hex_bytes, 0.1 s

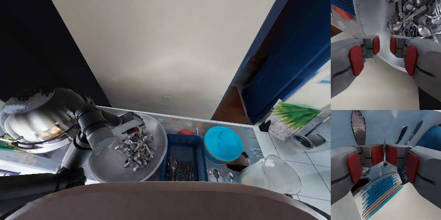R 390 883 46, -47 65 59, -84 -53 -9, 5. L -162 641 369, 17 90 39, -92 29 -25, 29. Base. Head 0 50. Camera 902, 0 77 63, 100 0 0

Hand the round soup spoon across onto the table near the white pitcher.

800800800800800800F41800800800800800800A22800800800800800
